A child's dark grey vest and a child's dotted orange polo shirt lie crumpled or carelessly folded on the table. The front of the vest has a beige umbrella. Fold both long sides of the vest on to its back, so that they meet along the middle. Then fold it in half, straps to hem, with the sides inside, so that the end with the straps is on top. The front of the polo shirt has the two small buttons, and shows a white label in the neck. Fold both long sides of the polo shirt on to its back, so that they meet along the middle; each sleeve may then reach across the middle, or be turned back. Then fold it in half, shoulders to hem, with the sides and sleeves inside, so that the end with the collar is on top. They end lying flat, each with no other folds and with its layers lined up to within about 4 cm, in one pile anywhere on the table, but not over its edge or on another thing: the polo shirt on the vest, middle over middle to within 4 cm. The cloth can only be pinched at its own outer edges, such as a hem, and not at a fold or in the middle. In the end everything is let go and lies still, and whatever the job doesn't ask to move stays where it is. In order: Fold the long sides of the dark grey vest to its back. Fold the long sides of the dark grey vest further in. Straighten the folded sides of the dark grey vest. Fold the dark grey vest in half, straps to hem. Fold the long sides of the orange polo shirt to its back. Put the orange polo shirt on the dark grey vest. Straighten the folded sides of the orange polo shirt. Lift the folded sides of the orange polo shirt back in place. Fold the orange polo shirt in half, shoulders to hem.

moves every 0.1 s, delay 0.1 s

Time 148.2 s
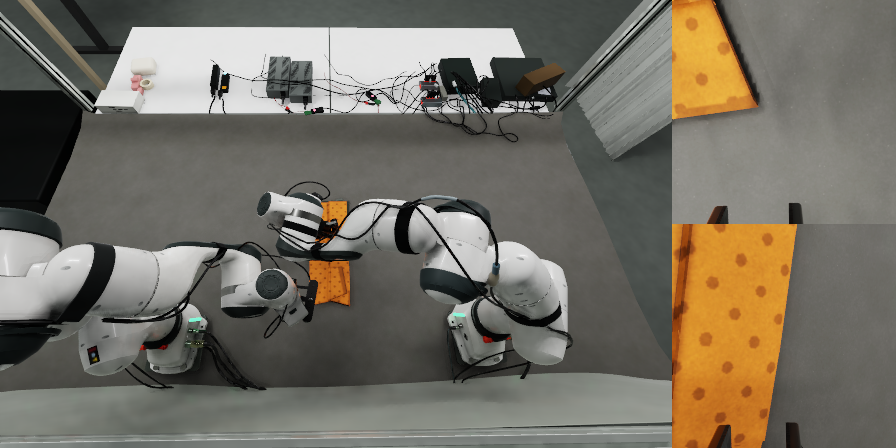C566 R510737342554584508582446519030e571627292 L471743281500600500484500401033e392591268

R561492462494467514500
R556495451492461517500
R551496442491457519500
R543496436491454520500 L504501500500499498500
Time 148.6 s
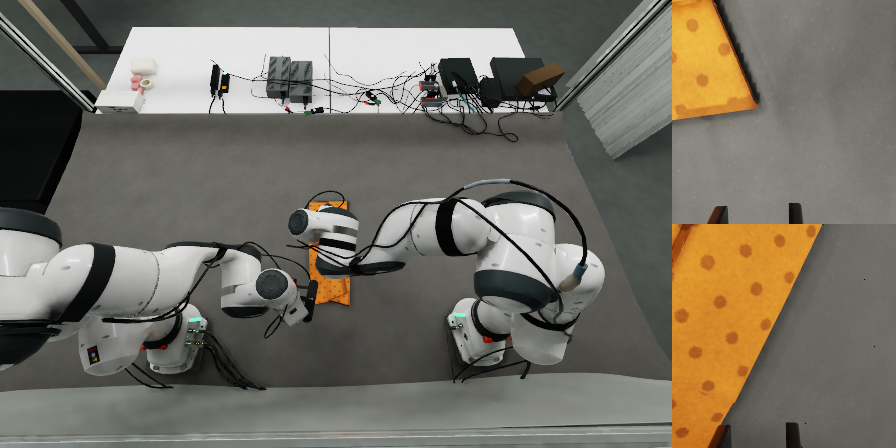C566 R522739330533593517575464555030e590605285 L471743281500600500484500401033e392591268

R537496435491453521500 L507502500500497496500
R531496435491453521500 L516504500499491488500
R527497436491453522500 L523507501499486480500
R523498440492458520500 L525510501499486480500
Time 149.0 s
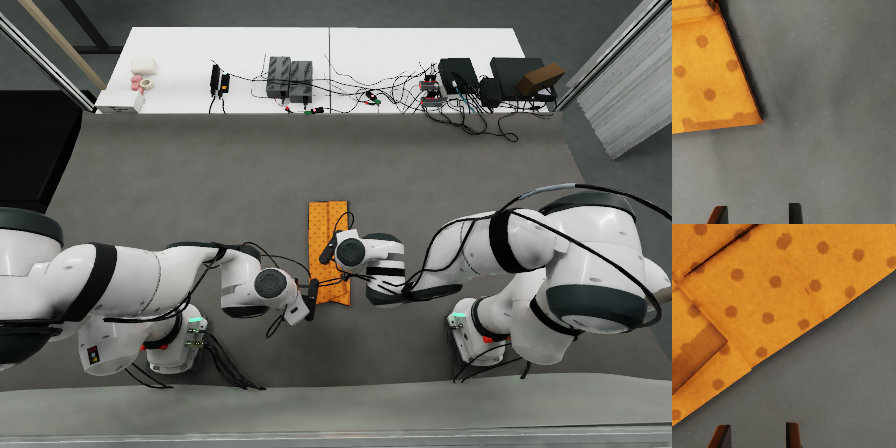C566 R527740312506599516549483586030e605595279 L474742281506600499489500401033e393591269

R519498443492464518500 L522513500499487483500
R512499450494471514500 L520511498500492489500
R504500455495476512500 L520509496500496494500
R496501462497482509500 L516506496500498497500
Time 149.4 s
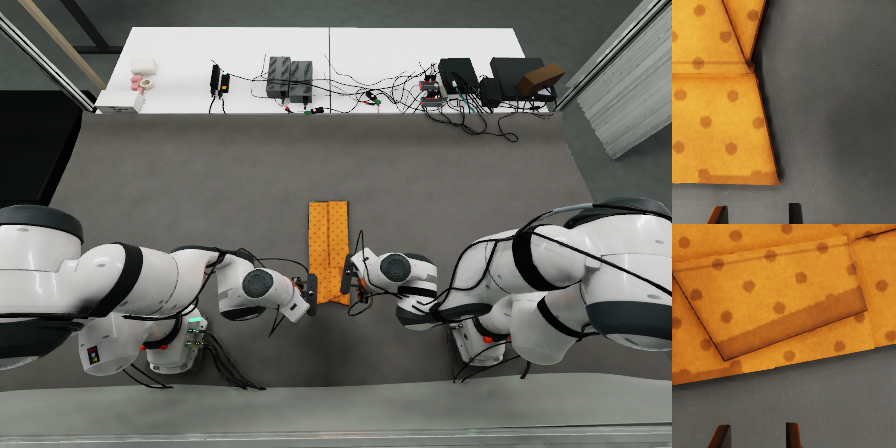C566 R530743295484599505514497599030e614592274 L481745282522598500501500400033e398593271

R490502468498486508500 L515503497
R478507475499492505500 L511501499
R469514479499496503500 L506501499
R468517486 L503500499
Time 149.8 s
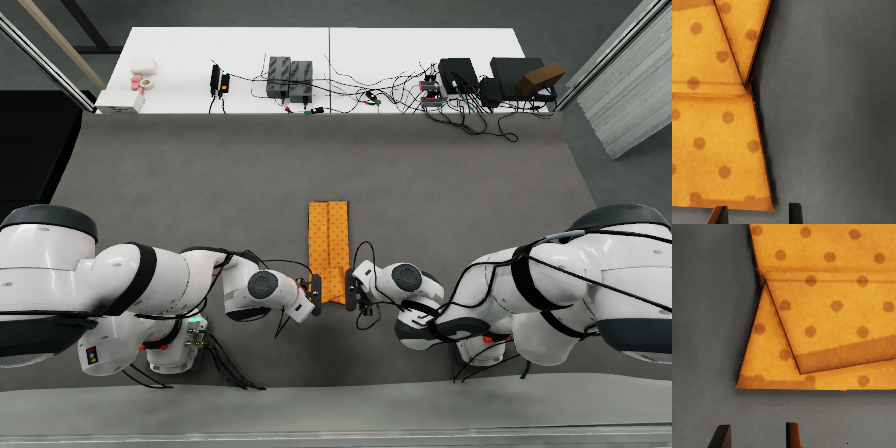C566 R528743285476597500498499600030e612592271 L485747282523597500503499400033e402594271

R468518491 L502500499
R475515496 L502500499
R482511500 L502500499
R488507502 L502500498
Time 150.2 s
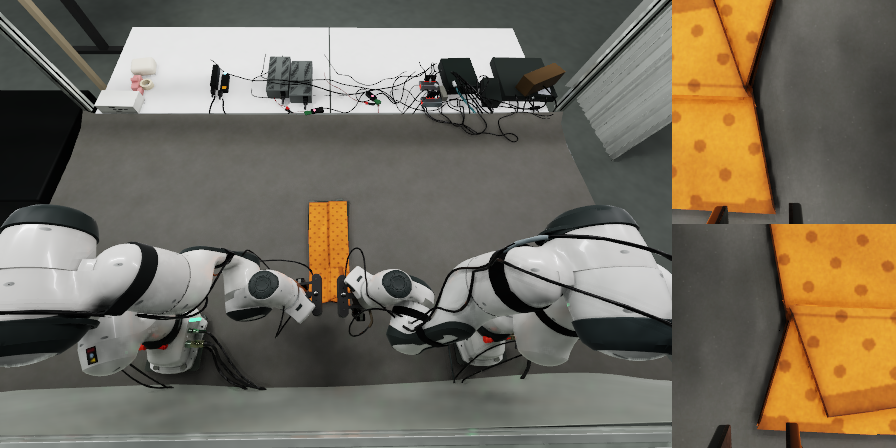C566 R522746281475597499496500600030e606595272 L485747282523597500503499400033e402594271

R491503502
R493501501
R493501501
R494501500
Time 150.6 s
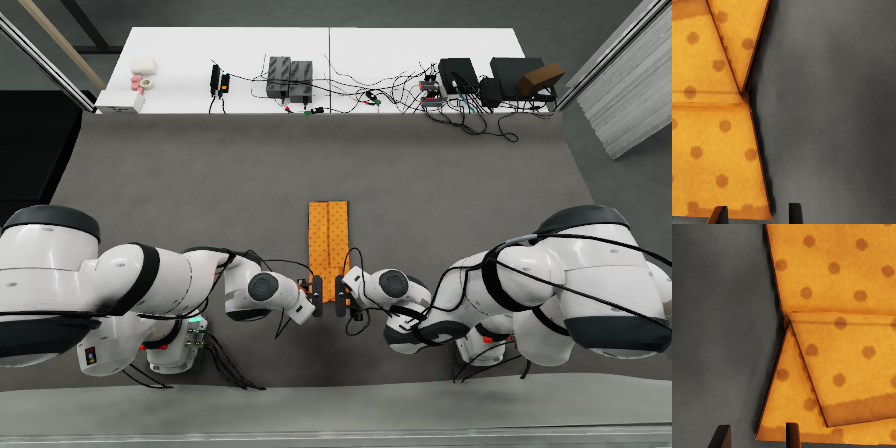C566 R520747282475597499497500600030e604595272 L486747281524597500502500400033e402595271

R496502500 L498500501
R498503500 L498499501
R499502500 L498499500
L498499500
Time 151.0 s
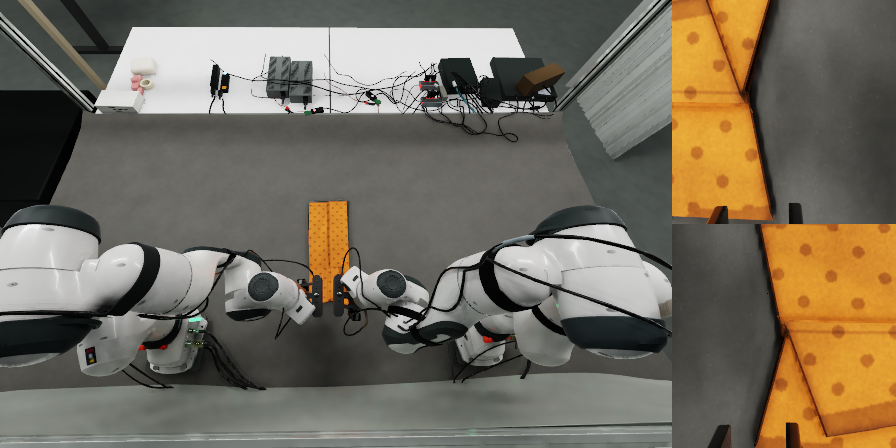C566 R519748282475597499498500600030e603596272 L486747281524597500502500400033e403595271

hold
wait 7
R500505500 L501504501
R499510500 L502510502
R498520500 L503520502
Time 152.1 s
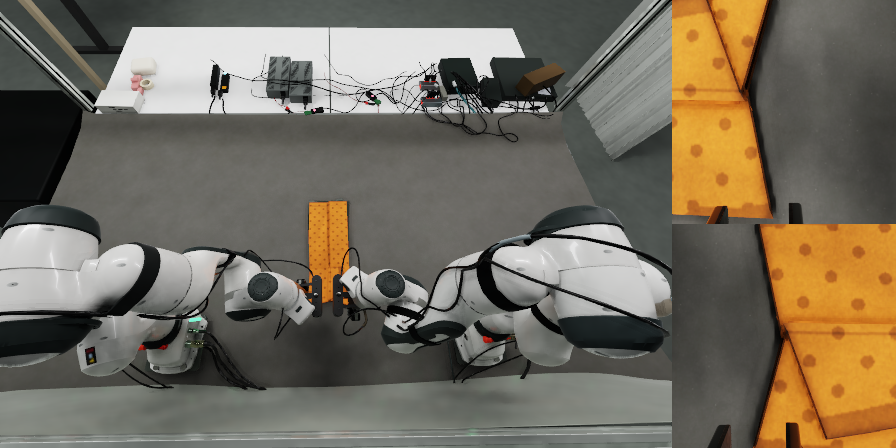C566 R519748282476597499499500600030e602596273 L485747281524597500502500400033e403595272

R496528500 L504529502
R495531500 L505534501
R494531500 L505535499
R494525501 L507529499
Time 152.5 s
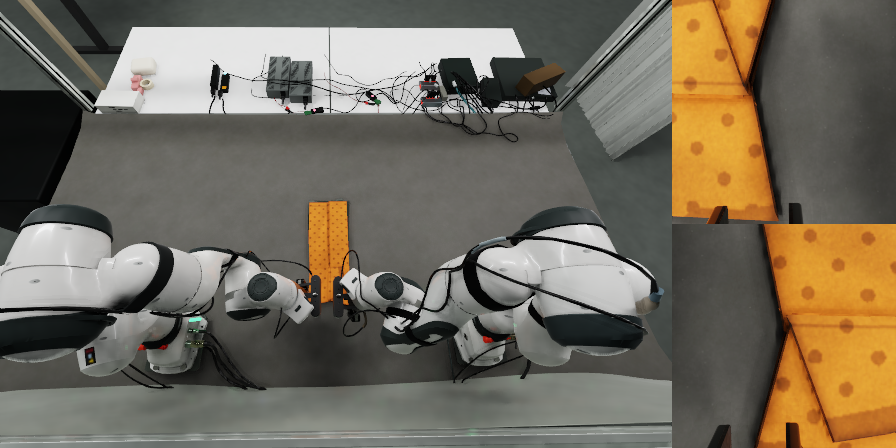C566 R519755281476597500498500600030e596599274 L484753282524597501502500400033e408597273

R495518502 L508522499
R495510502 L509515500
R496505502 L509510501
R497503502500500501470 L508507501500501500466
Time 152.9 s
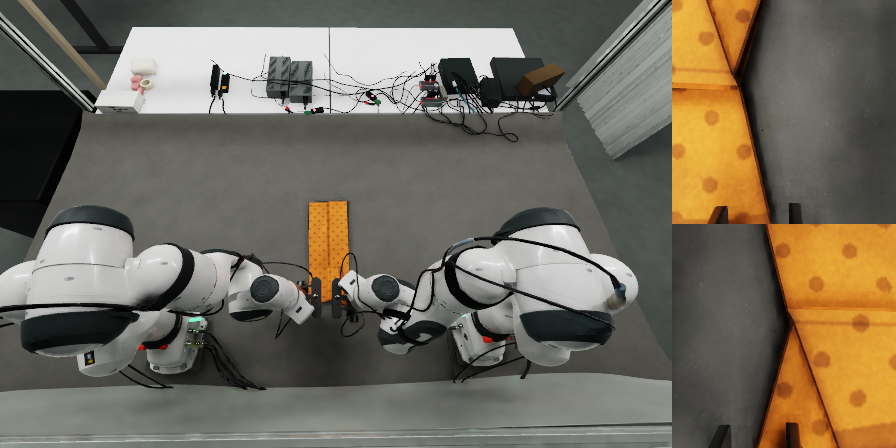C566 R518758281476597500499500600030e592602275 L485757282524597500502500400033e412600274

R499503502500499500470 L507506501500501500466
R499503502500499500471 L506506500500501500468
R499503502500499500485 L506506500500500500485
R499503502500499500486 L505506501500500500487
